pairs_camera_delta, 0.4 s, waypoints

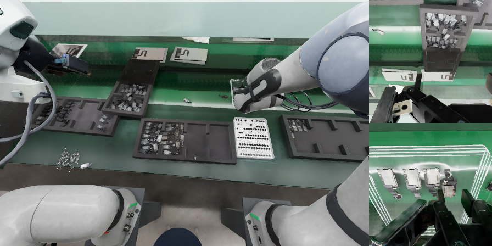R 327 -163 851, 6 11 99, -100 -4 7, 30. L -320 -147 434, 8 -4 100, -100 -4 8, 88. Camera 704, -3 -47 -88

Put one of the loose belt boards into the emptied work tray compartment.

R: position x=-21 y=-10 z=-33 rotation rx=-0.6 ry=-1.8 rz=-11.0 grip=+14 | L: grip=+1
